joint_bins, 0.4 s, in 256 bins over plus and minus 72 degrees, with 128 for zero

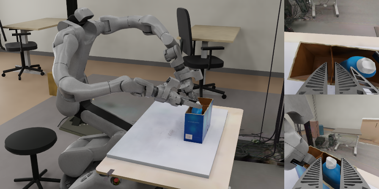R joints -45 -50 -36 -109 57 -28 -7, 698 -77 190, 80 49 -35, 52 -85 0, 58. L joints -29 7 118 -63 -161 21 54, 693 1 139, 45 4 -89, 7 -100 -1, 20. Camera 972 -1665 822, -32 88 -34, 94 34 0

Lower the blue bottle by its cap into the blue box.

117 112 140 110 140 126 123 127 117 137 124 110 122 126 137 46
